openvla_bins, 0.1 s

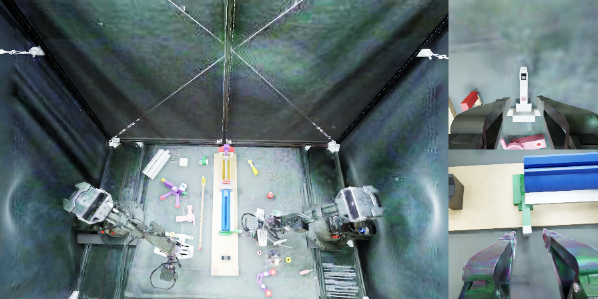R 95 357 1112, -72 32 62, 0 -89 46, 29. L -196 427 1076, -2 44 90, -99 -13 4, 33. Camera 1216, 2 -45 -89

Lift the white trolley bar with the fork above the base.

128 128 128 128 128 128 127 128 130 133 128 128 128 135
